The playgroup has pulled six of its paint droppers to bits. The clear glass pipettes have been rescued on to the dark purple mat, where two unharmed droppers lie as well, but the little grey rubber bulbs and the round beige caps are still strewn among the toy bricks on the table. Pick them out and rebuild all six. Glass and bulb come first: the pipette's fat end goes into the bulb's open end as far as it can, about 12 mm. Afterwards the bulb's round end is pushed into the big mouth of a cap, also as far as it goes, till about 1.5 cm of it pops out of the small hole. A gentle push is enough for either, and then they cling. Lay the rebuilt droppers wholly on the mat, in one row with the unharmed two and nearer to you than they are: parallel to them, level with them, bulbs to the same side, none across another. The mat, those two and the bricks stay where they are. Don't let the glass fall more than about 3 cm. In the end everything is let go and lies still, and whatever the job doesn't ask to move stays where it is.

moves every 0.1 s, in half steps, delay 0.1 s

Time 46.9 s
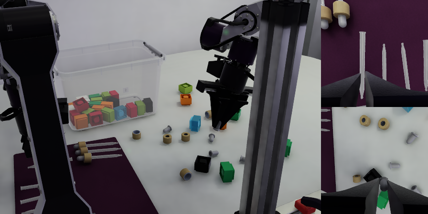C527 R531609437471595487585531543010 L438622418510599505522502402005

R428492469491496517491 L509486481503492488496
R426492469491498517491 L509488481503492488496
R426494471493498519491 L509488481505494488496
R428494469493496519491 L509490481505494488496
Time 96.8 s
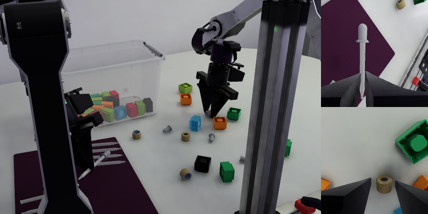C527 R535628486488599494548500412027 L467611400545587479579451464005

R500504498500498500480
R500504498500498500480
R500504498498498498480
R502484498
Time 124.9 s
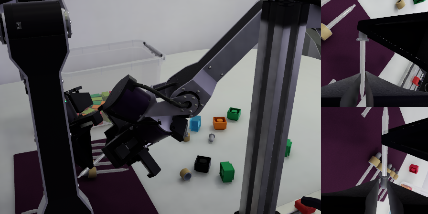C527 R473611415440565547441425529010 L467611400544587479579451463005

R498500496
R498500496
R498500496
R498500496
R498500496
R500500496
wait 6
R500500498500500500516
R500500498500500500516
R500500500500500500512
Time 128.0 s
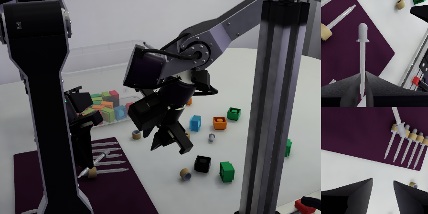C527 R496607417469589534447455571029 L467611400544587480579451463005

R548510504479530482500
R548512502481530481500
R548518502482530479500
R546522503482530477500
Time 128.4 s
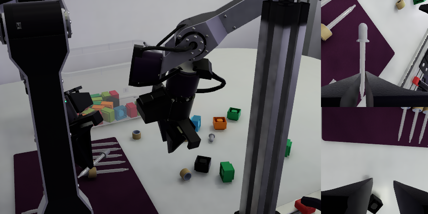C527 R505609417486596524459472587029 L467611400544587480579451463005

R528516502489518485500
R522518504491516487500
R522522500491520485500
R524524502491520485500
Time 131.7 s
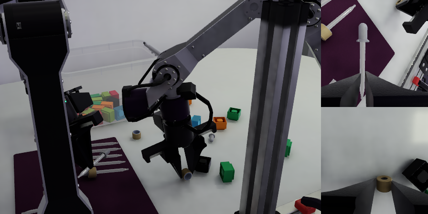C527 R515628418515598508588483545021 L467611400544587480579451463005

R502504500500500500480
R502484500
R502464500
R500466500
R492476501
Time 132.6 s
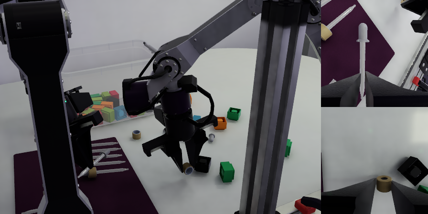C527 R515624418516598508587482545021 L467611400544587480579451463005

hold
hold
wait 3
R500482500505506508490
R498466500507514518490
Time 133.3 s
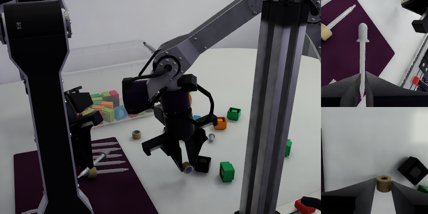C527 R515623418515599508588483544021 L467611400544587480579451463005

R490458503510520527490
R480458503510522531490
R472466506510522531490
R467472508508522531490
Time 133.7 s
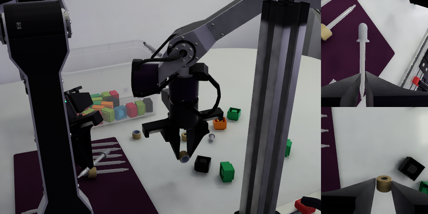C527 R512616419500599513595496530021 L467611400544587480579451463005

R463480509506522532490
R463486511506520530490
R461490511504520530490
R461492511504522532490
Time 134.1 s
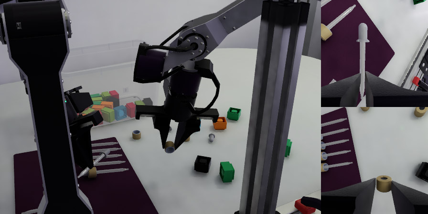C527 R504612421482597519598516514021 L467611400544587480579451463005

R461494511502522532490
R463496509500520530490
R463498509500520530490
R461498509498520532490
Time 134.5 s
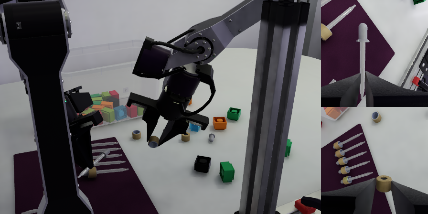C527 R496610423464590524593537499021 L467611400544587480579451463005

R460500505498518532490
R460502505496518532490
R462504499494518531490
R462508497494518531490
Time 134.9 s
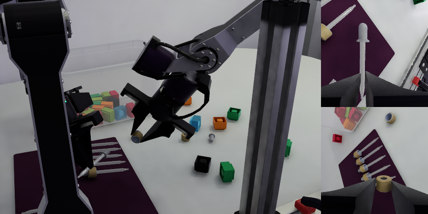C527 R487608425447580528580558486021 L467611400544587480579451463005

R463512491494514531490
R471516486494512527490
R483518487495508516490
R487518485499504508490
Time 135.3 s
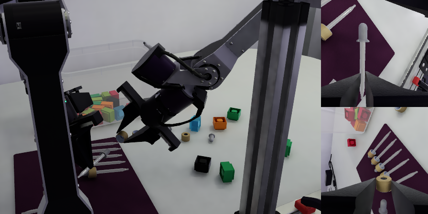C527 R480608424435569531565572475021 L467611400544587480579451463005

R489516487
R489514485498502502490
R489510487498502504490
R485506489
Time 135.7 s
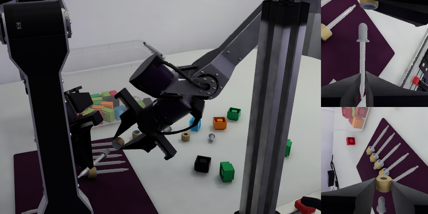C527 R478610422434568531562573473021 L467611400544587480579451463005

R487508487500502504490
R489506489
R493506492
R496502496
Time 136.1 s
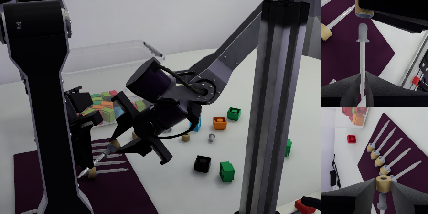C527 R476611420433567532561575472021 L467611400544587480579451463005

hold
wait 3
R496502494
R491500491
R491498487
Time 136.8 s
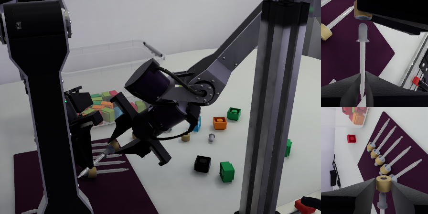C527 R475611419432566532560575472021 L467611400544587480579451463005

R493500486
R495502486
R497504486
R495504486
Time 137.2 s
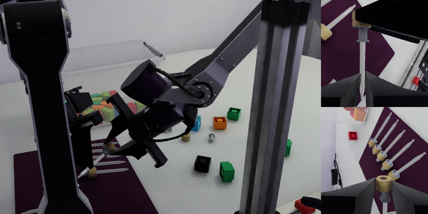C527 R474610417432566532559575472021 L467611400544587480579451463005

R495504484
R495504486
R497502486
R495502486
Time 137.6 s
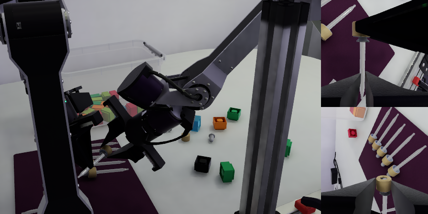C527 R473611415432566532560575472021 L467611400544587480579452463005

R495500484
R493500484
R493500484
R493500484
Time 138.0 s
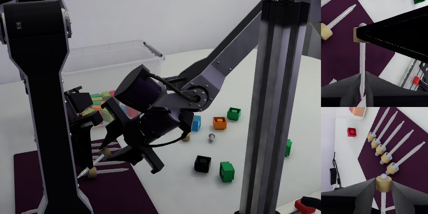C527 R472611413433566533560575472021 L467611400544588479580452463005

R493500480
R490500479
R490500479496496502490
R493500480496494502490 L504500504
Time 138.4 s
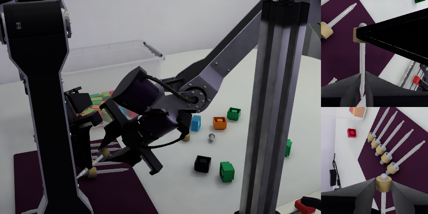C527 R472611413434566535560575472021 L466611400543588479580452464005

R493500480496494502490 L504498504
R493498480496494502490 L504498504
R493498480498494502490 L504498504
R497500490
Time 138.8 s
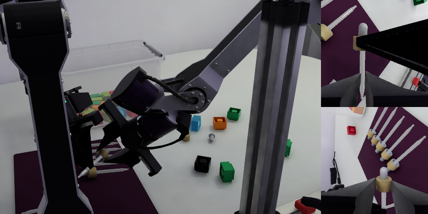C527 R471611411433566533560575472021 L467611400544587480580451464005

R497500492
R498500494
R498500494
R500500496
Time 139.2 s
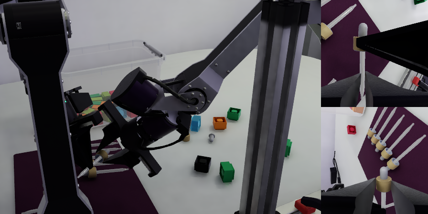C527 R471611411432566533560575472021 L467611400544587479580451464005

R500500496498498500514
R500500496498498500514
R500500498500500500511
R505502512 L494504494
R505502514 L494504494
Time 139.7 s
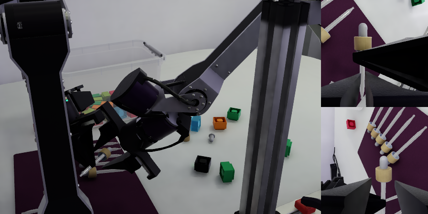C527 R470611408431566530560575472033 L468610401545587480579451463005

R503500510 L494502496
R503500508 L496500496
R517486511
R533474518
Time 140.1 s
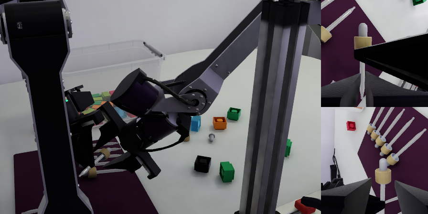C527 R471611409432566531560575472033 L467610401544588480579452463005

R550466524498500494500
R558466530497498488500
R561472540497496484494 L502504504492488507496
R561478544495496482494 L507506508487474513496
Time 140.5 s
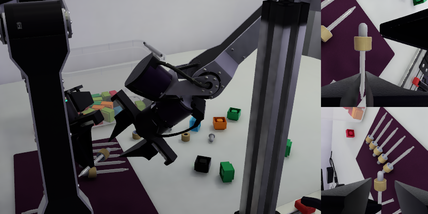C527 R480607413436571530565571473032 L467610400543588480581452465005

R564486549494498478500 L509506511487468515497
R564492551494498478500 L513506511489470517497
R562496554495498480500 L513506509491470517496
R562502554494498478500 L513504511491470517496
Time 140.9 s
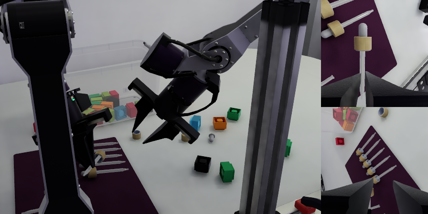C527 R491605421446580525576559473028 L468612402538590481591459490005

R562506554492498479500 L513504511491468515496
R560506554492496479500 L513504511491468515496
R560506556492498479500 L513506509491468515496
R560508556492498479500 L513506511493468517496
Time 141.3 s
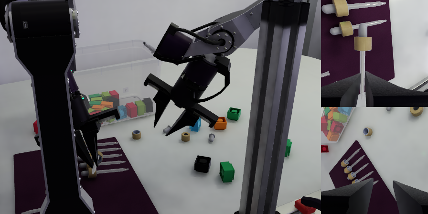C527 R503607430458589519585545475028 L469613404532593483594470516005

R558506554493498480500 L513506511493468517496
R558506554493498480500 L513504509493468515496
R558508554492498479500 L513504509493468515496
R556508554492498479500 L513506509495468514496
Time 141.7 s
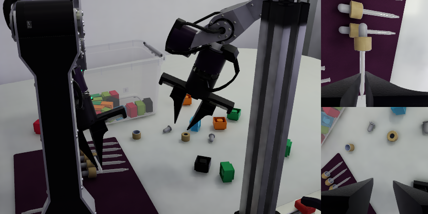C527 R514609440472595513592531477028 L471614406526596485589483542005

R556514554490498479500 L515506511497468514496
R558518552490498479500 L513506509495466514496
R558524550490498479500 L513506509495466512496
R556528548490496479500 L513506511497468512496
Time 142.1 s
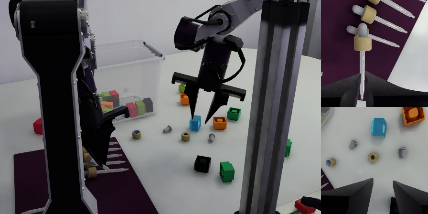C527 R525611449485599508597516480028 L472615408519597487576493564005

R543546535488496477500 L513508511497468514496
R530562524488498477500 L513508509497466514496
R515548511491498485500 L510506505499482508496
R508524501495500492500 L510506505501482508496
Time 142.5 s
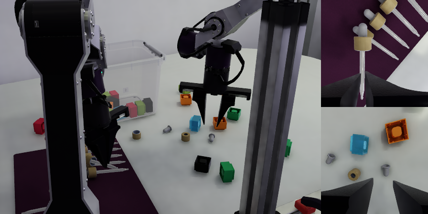C527 R532619455498600501598502482028 L473616410513599489559501581005

R502506500 L511508507499470510496
L513508507499466512497
L513508509501466512497
L513510509501466512497
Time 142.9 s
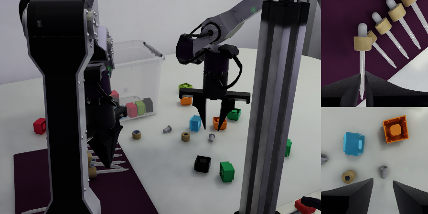C527 R532621455500600500598500482028 L474617411507599491539505592005

L513510507501466512496
L513512507501466512496
L513514507501466512496
L510514505501466512496
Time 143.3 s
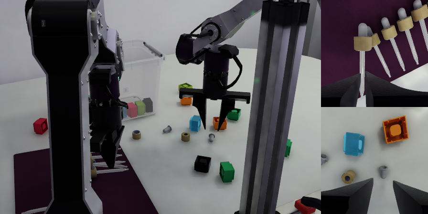C527 R532621455500600500598499482028 L475619413501600494512506599005

L510514505503466512496
L510514505503466510496
L510514503505466510496
L508516503505466512496
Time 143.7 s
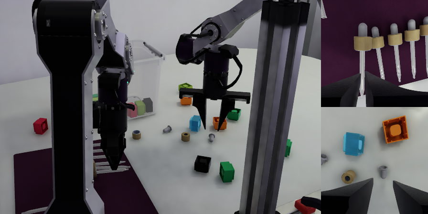C527 R532621455500600500598499482028 L476621414494600495485504599005

L508516501505466512496
L508518499502480506496
L508520499
L504520498500498500496
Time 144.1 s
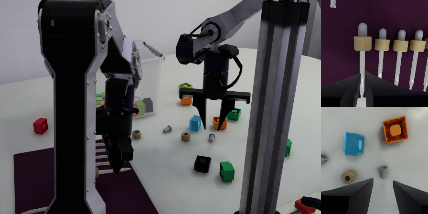C527 R532621455500600500598499482028 L477623415489599497467499594005

L504518500
L504518498498498500496
L504514500
L504510498
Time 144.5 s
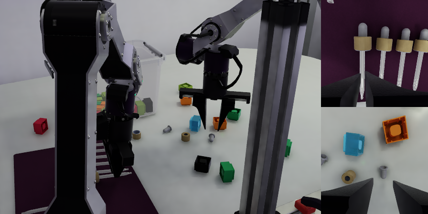C527 R532621455500600500598499482028 L477626415489599497465499594005

L504504500
L504502500
L504502500
L504502500
hold
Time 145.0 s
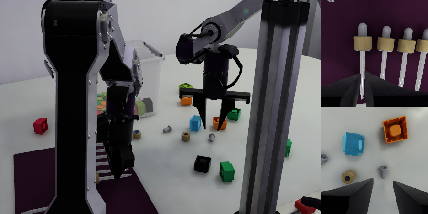C527 R532621455500600500598499482028 L477627414489599496465499594005

hold
hold
hold
L500500500500498500520
L500500500500498500520
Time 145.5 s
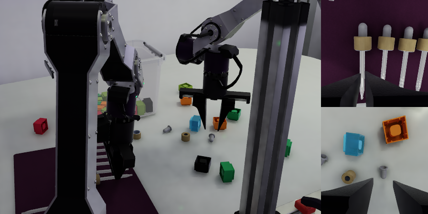C527 R532621455500600500598499482028 L477627414489599496465499594007

L500500500500500500514
hold
hold
hold
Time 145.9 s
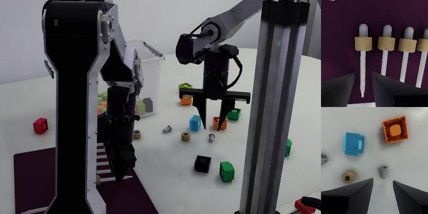C527 R532621455500600500598499482028 L477627414489599496465499594024

hold
L500478500
L498454500
L481444489502514498500
L463444485504526496500
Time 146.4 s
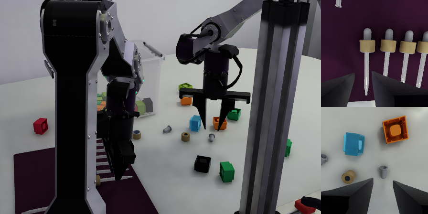C527 R532621455500600500598499482028 L477623413489599495467501594024

L445462468504528494500
L435478459502526494500
L430492453500526494500
L430498455502526494500
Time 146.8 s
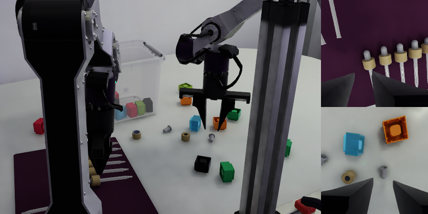C527 R532621455500600500598499482028 L468617408492600497491502600024

L432504455502526494500
L432506455502526494500
L456502471502512496500
L460502475502508498500
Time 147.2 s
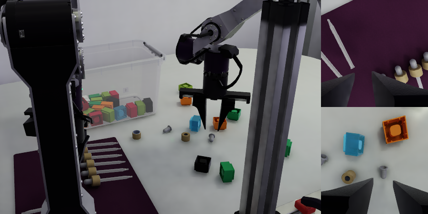C527 R532621455500600500598499482028 L456618400495600499513502599024

L462504475502516496500
L460504471502514496500
L472502480502506498500
L477502486502504498500
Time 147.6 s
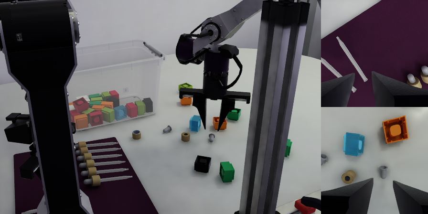C527 R532621455500600500598499482028 L450619396497600500524501597024

L479504488502508498500
L479506488500508498500
L483504487500506498500
L485504489502504498500
